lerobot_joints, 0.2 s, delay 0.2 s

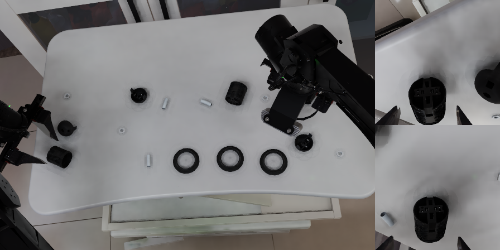R joints 34 124 120 -72 18 -114, 424 -102 62, 27 -19 -94, 56 83 -1, 55. L joints 30 113 101 -84 12 -35, 305 433 46, -12 -32 -94, 93 -37 1, 53. Camera 0 11 849, 40 14 -90, 5 -99 -13
{"right_j1.pos": 33.8, "right_j2.pos": 124.3, "right_j3.pos": 119.8, "right_j4.pos": -72.3, "right_j5.pos": 17.9, "right_j6.pos": -114.2, "right_grip.pos": 63, "left_j1.pos": 29.8, "left_j2.pos": 112.9, "left_j3.pos": 100.5, "left_j4.pos": -83.6, "left_j5.pos": 12.0, "left_j6.pos": -34.7, "left_grip.pos": 60}

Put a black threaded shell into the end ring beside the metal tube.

{"right_j1.pos": 33.8, "right_j2.pos": 124.3, "right_j3.pos": 119.8, "right_j4.pos": -72.3, "right_j5.pos": 17.9, "right_j6.pos": -114.2, "right_grip.pos": 63, "left_j1.pos": 29.3, "left_j2.pos": 112.4, "left_j3.pos": 97.6, "left_j4.pos": -80.6, "left_j5.pos": 11.9, "left_j6.pos": -34.8, "left_grip.pos": 60}
